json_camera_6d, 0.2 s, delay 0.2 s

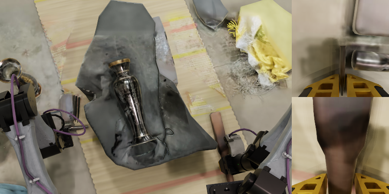R 290 238 1317, -29 21 93, 93 -15 33, 28. L -309 146 1348, -6 -3 100, 98 -21 5, 4. Camera 1357, 0 -24 -97
{"right": {"position": [0.290, 0.238, 1.317], "rotation": [-0.210, -0.966, 0.153, 0.933, -0.151, 0.327], "gripper": 0.028}, "left": {"position": [-0.309, 0.146, 1.348], "rotation": [-0.213, -0.976, -0.042, 0.975, -0.215, 0.050], "gripper": 0.004}}

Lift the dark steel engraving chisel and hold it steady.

{"right": {"position": [0.307, 0.219, 1.259], "rotation": [-0.202, -0.971, 0.128, 0.934, -0.152, 0.324], "gripper": 0.000}, "left": {"position": [-0.306, 0.148, 1.286], "rotation": [-0.195, -0.980, -0.036, 0.980, -0.196, 0.039], "gripper": 0.000}}
